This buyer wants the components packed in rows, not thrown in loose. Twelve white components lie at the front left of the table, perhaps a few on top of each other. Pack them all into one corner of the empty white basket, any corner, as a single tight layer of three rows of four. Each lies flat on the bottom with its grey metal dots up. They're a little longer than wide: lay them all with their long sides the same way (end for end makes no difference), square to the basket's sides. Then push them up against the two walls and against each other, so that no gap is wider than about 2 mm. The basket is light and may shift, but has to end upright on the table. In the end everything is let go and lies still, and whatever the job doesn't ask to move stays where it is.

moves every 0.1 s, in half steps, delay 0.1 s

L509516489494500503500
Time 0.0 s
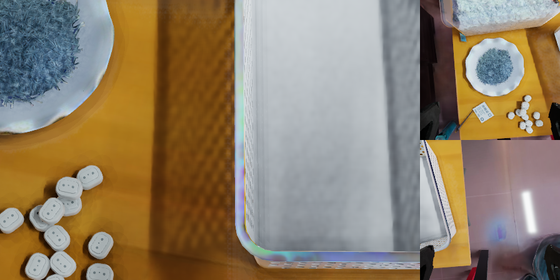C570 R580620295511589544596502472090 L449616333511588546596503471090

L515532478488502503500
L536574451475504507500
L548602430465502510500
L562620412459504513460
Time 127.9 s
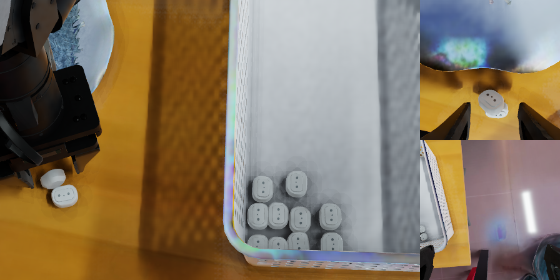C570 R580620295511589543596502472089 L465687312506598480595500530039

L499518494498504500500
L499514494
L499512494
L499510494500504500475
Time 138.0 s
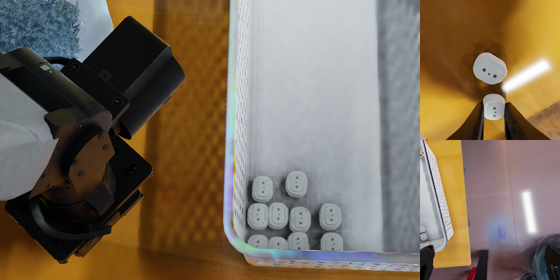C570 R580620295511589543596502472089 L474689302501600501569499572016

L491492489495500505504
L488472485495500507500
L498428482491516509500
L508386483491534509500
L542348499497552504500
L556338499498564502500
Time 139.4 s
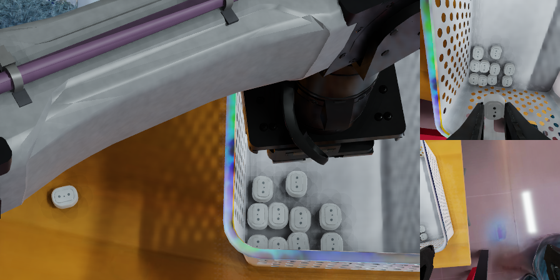C570 R580620295511589543596502472089 L520659309500600499600500506016

L528494501500518502500
L510492497500510502500
L499494494500506502500
L501494494
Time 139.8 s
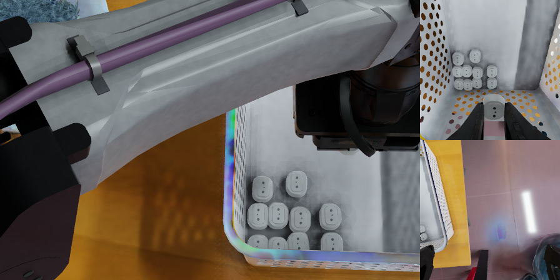C570 R580620295511589543596502472089 L526659310500600499600500497016

L503494496
L503494496
L504494498
L502494500
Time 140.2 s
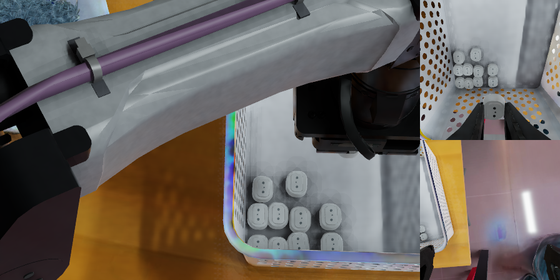C570 R580620295511589543596502472089 L526659309499600499600501496016

hold
hold
hold
hold
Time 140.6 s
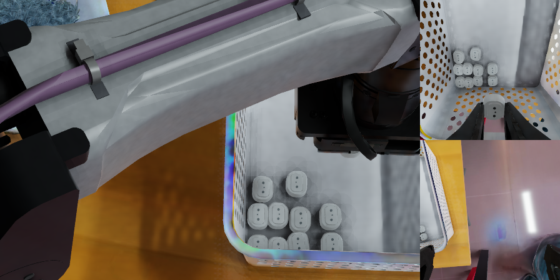C570 R580620295511589543596502472089 L526658309499600499600501495016

hold
L500506516
L500514530500502500500
L506554535503502496500
L515592536505500491500
L509624523505498493500
L510636513503498494500
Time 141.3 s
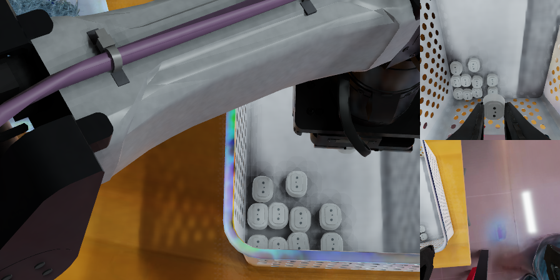C570 R580620295511589543596502472089 L526669312499600500600501494016

L507608509503498494500
L507578509503498494500
L509548509503498492500
L507538507503498494500
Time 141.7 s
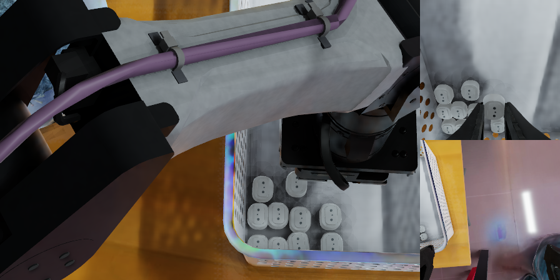C570 R580620295511589543596502472089 L525682312498600499600502494016

L502536502
L498536498
L496530497
L491526495
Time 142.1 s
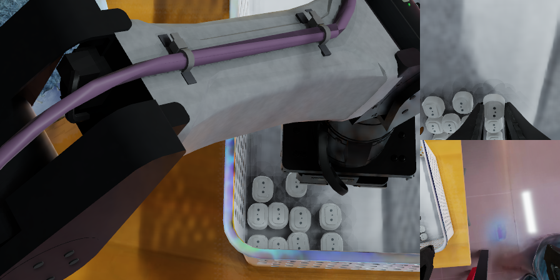C570 R580620295511589543596502472089 L526685312500600500600500494016

L486520498
L478516499
L474510499
L476502501
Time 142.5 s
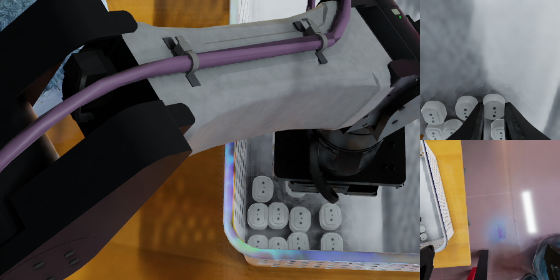C570 R580620295511589543596502472089 L524688311499600500600501494016

L478500503
L480500502
L482500502
L484498502
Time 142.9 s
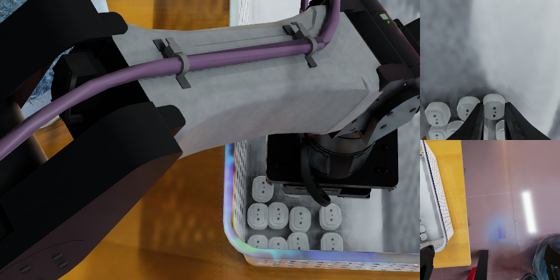C570 R580620295511589543596502472089 L523689311500600500600500493016

L484500502
L488500501
L494500501498498500514
L498500500498500500509
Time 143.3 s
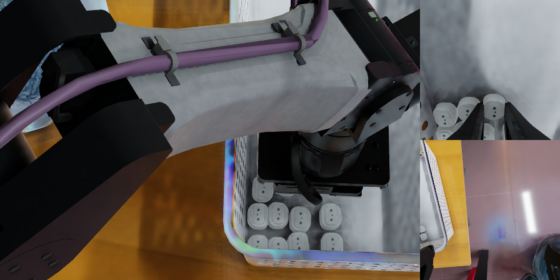C570 R580620295511589543596502472089 L521689311500600500600500495018

L500498500500500500506
hold
L502498498
L502498498
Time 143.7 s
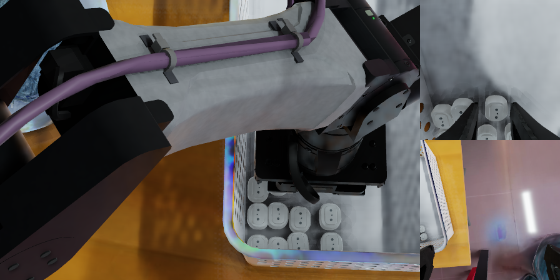C570 R580620295511589543596502472089 L521689311500600500600500495026

L502498498
L500480498498500500500
L498462498498502502500
L494416499497508504500
L494374503495516507500
L495342509498524502500
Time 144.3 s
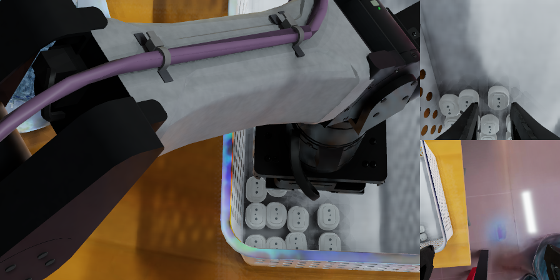C570 R580620295511589543596502472089 L520684311497600499600503493026

L490332513498530498500
L452372504498548500509
L423412497500564500509
L377462483499582504506
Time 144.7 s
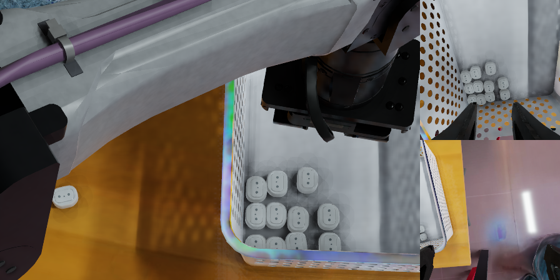C570 R580620295511589543596502472089 L520660315502600501597499477031

L352494478500592504500
L344520479502602502500
L356532490505606495500
L377558503509610491500
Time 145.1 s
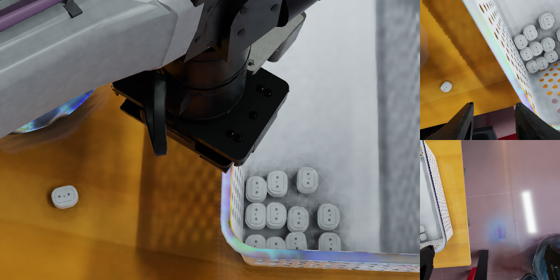C570 R580620295511589543596502472089 L494660309497600498581501441034

L393582511511612491500
L419602514509604493500
L439608516509594493500
L466582518509570493500
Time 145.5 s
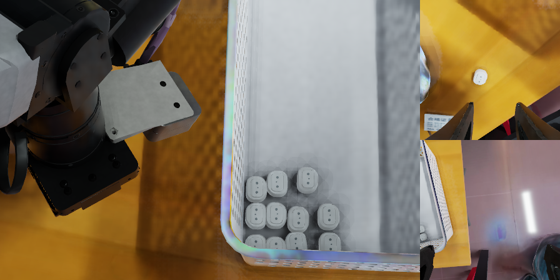C570 R580620295511589543596502472089 L472674306497600496547498411034

L482558518509548491500
L501524526511528491500
L509510525509516493500
L513502521507510493500
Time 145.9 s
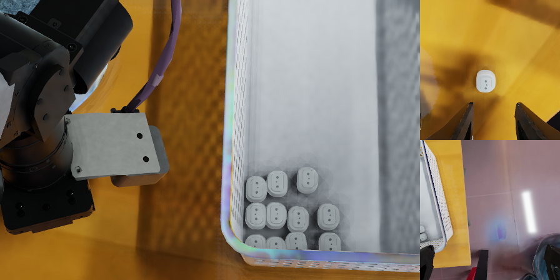C570 R580620295511589543596502472089 L466683305497600497525498403034

L510502515505504495500
L510502513503502496500
L507502511
L507502507
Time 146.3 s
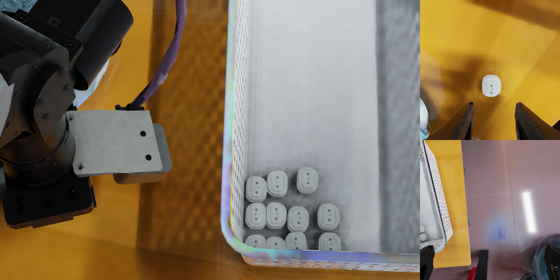C570 R580620295511589543596502472089 L467683307498600500522500403034

L505502505
L504502501
hold
hold
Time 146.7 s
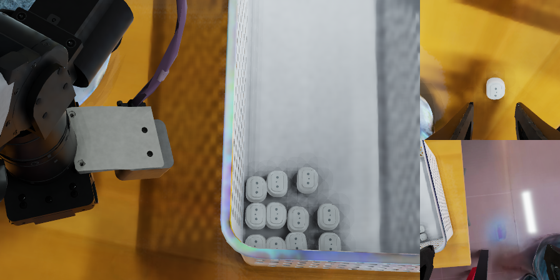C570 R580620295511589543596502472089 L468683308499600501522501402034

hold
hold
hold
hold
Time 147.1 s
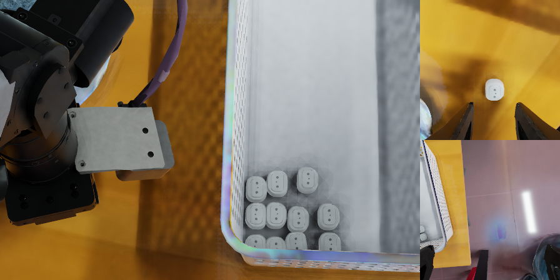C570 R580620295511589543596502472089 L468684307499600500522500402034

hold
L500508502
L500520504502500500500
L500526504
L498528500
L498528498
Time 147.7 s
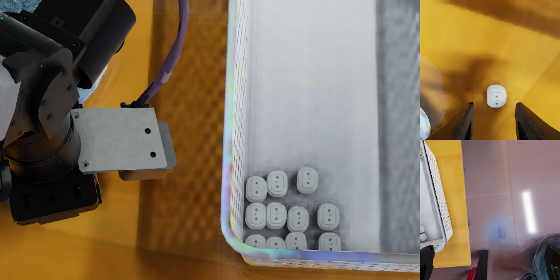C570 R580620295511589543596502472089 L468686308500600500522500402034

L498526500
L498526498
L498526496
L496518497
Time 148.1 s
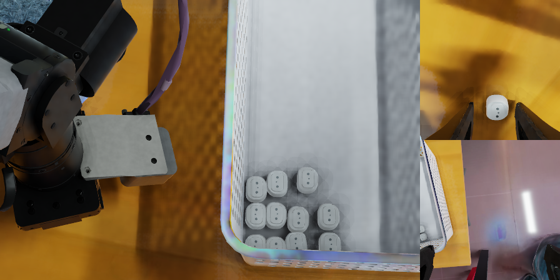C570 R580620295511589543596502472089 L468689308500600500522500402034

L496512497
L498504496
L497504494
L495504493498500502476
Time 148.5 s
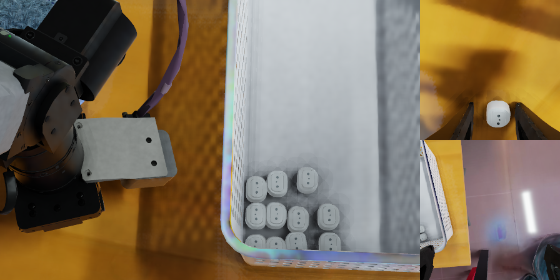C570 R580620295511589543596502472089 L468691308500600501522501403034

L495504493498500502476
L495502495498500502486
L495502495498500502494
L497502494498500502494
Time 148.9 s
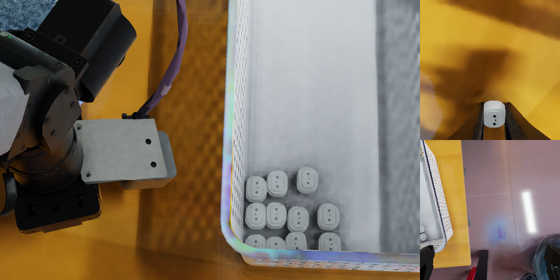C570 R580620295511589543596502472089 L468691308500600501522501403016

L498502496498500502494
L495484493496500502504
L493466489494500503500
L502426482493476505500
L516388486495454507500
L544356499500428504500
L558344499500412504500
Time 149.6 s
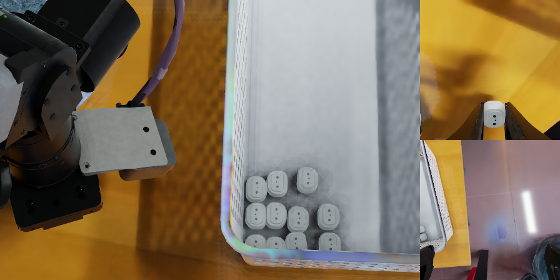C570 R580620295511589543596502472089 L469681307498600498533499406016

L582362496499398504500
L602380495499390504500
L626428492497390504500
L640462495495390505500
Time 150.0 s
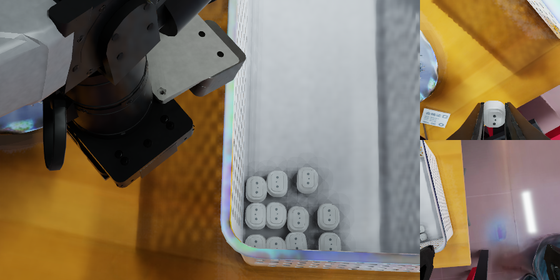C570 R580620295511589543596502472089 L486660309501600502568501426016

L645488496497394504500
L651496501498396502500
L642496505502406500500
L632496506502416500500
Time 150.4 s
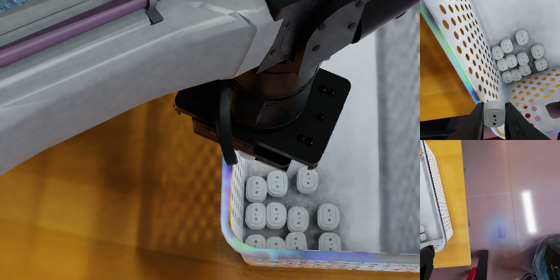C570 R580620295511589543596502472089 L511659309498600499593501463016

L597494504502438500500
L567492502502458500500
L528492499500474502500
L510490499500484502500
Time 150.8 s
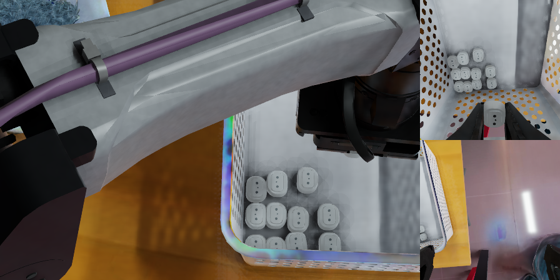C570 R580620295511589543596502472089 L527660310500600500599500490016

L502492500500490502500
L502494500500494502500
L504494501
L504492501
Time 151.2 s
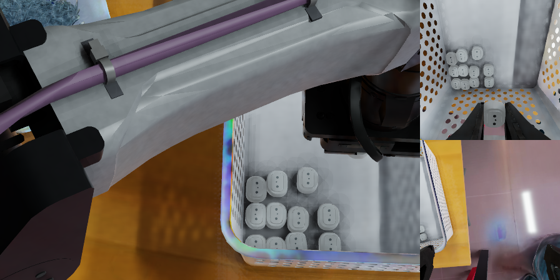C570 R580620295511589543596502472089 L527659309499600499600501494016

L504494501
hold
hold
hold
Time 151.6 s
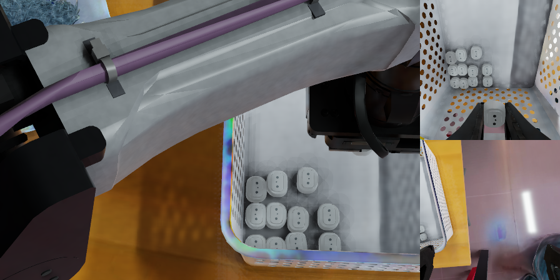C570 R580620295511589543596502472089 L528658310499600499600500496016

hold
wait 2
L500506518
L502512534502502500500
L511554541505502495500
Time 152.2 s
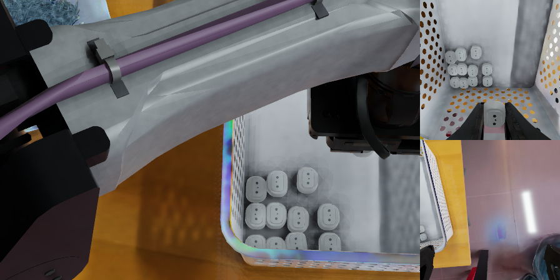C570 R580620295511589543596502472089 L528659310499600499600501495016

L519592542507502491500
L511626527507502491500
L508644515505502493500
L505616509505502493500
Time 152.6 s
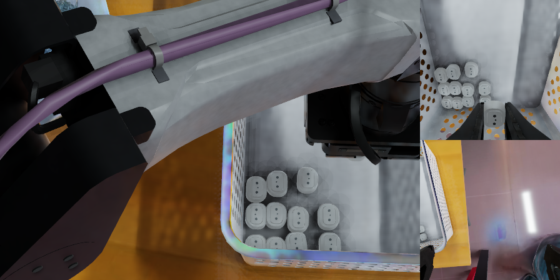C570 R580620295511589543596502472089 L528672312498600499600501496016

L507580511505502493500
L512548513507502491500
L509534509505502493500
L502534504
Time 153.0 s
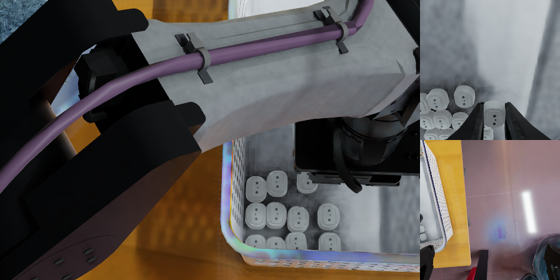C570 R580620295511589543596502472089 L528685312499600499600501496016

L498532502
L492528501
L490522499
L486516500
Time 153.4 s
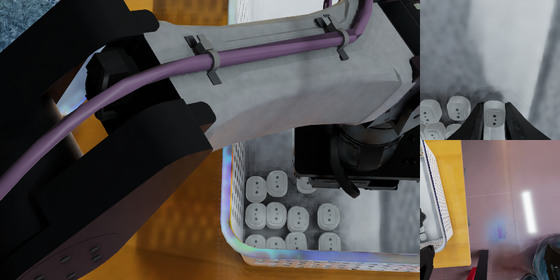C570 R580620295511589543596502472089 L528689312500600500600500496016

L484512502
L482508504
L484502504
L486500502
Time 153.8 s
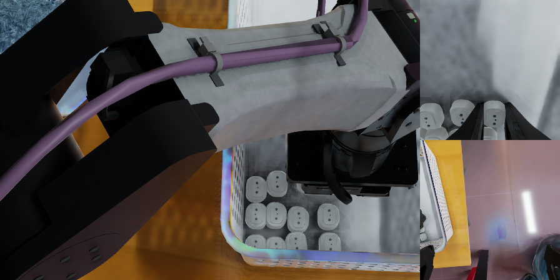C570 R580620295511589543596502472089 L527690311499600499600501496016

L486500502
L486500502
L486500502
L486500502
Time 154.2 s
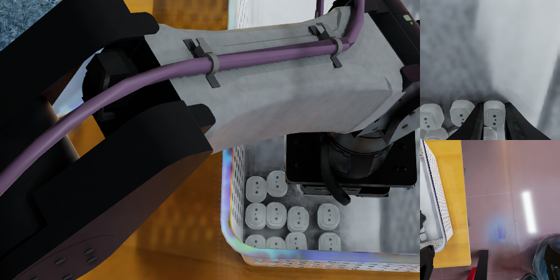C570 R580620295511589543596502472089 L527690311500600500600500495016

L488500501
L488500503500502502514
L490500503500500502509
L494500503500500502506
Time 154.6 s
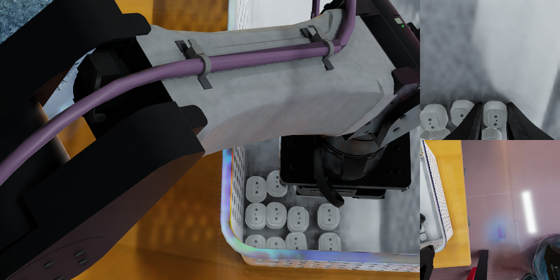C570 R580620295511589543596502472089 L526690311501600500600499494023

hold
hold
hold
hold
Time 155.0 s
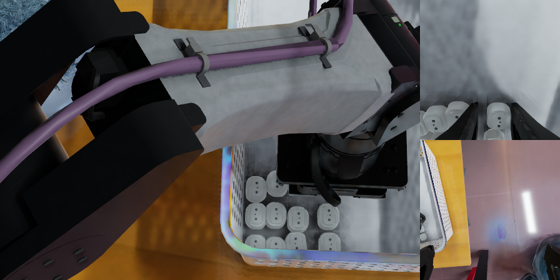C570 R580620295511589543596502472089 L525690311500600500600500494026

L500488500
L498476500498500502500
L500464500
L504452501
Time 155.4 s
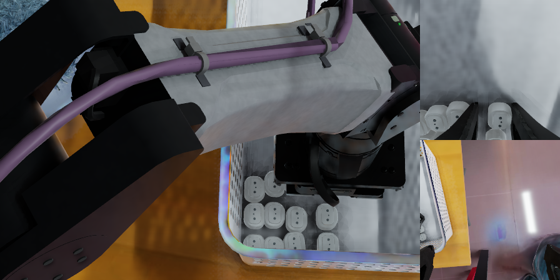C570 R580620295511589543596502472089 L524690311499600500600501494026

L528458501498500496500
L548468496495498495500
L554480493495500495500
L549498488494500497500
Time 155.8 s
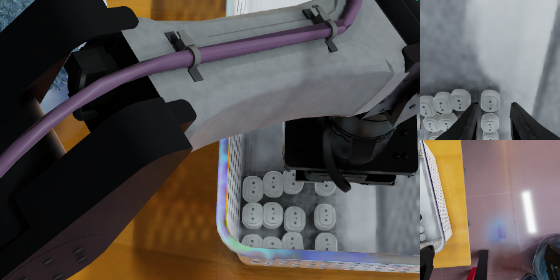C570 R580620295511589543596502472089 L527684313499600500600501495026

L530520482492500499480
L522528481492498499480
L518530486494498497490
L519534488496498497500
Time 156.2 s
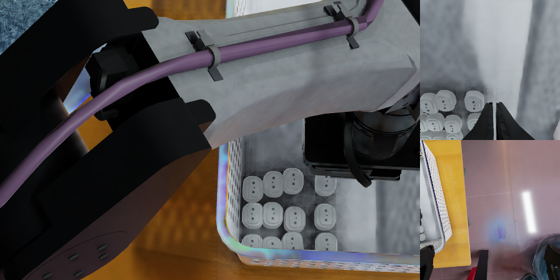C570 R580620295511589543596502472089 L530684313499600500600501494002

L517540488496498497500
L512542486494498499500
L508534487494498499500
L507526489496498497500
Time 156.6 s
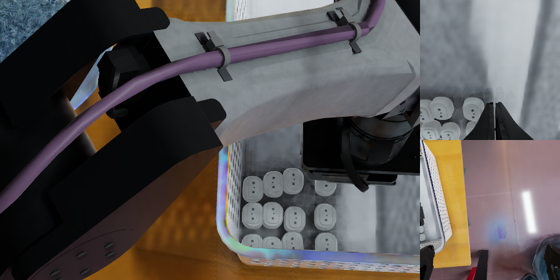C570 R580620295511589543596502472089 L530687313498600499600502494002

L499518488496498497500
L492514487495500495500
L490506487497500492500
L489498489497498492500
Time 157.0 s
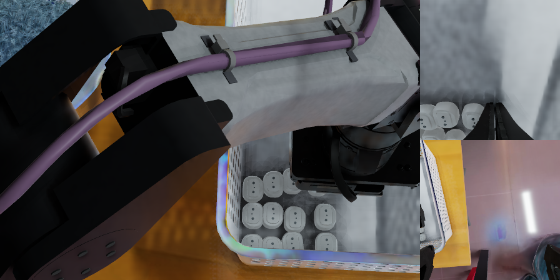C570 R580620295511589543596502472089 L527690311497600498600503494002

L493498491497498494500
L501498494497500494500
L507498495497500494500
L507498495497500494500
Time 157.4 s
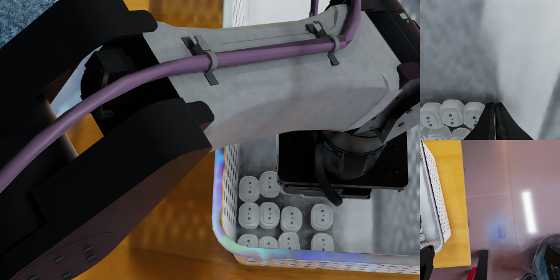C570 R580620295511589543596502472089 L525690311498600498600502494002

L507498495
L507498495
L505498495
L505498495
L506498497
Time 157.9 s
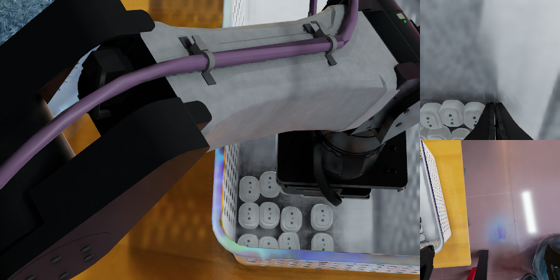C570 R580620295511589543596502472089 L525690311498600498600501495001

L504498498
L504498498
L504498500
L504498500
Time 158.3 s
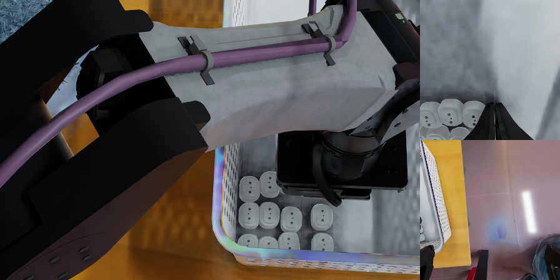C570 R580620295511589543596502472089 L525690310499600497600501495001

hold
hold
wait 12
L524498499
L548498496498498502500
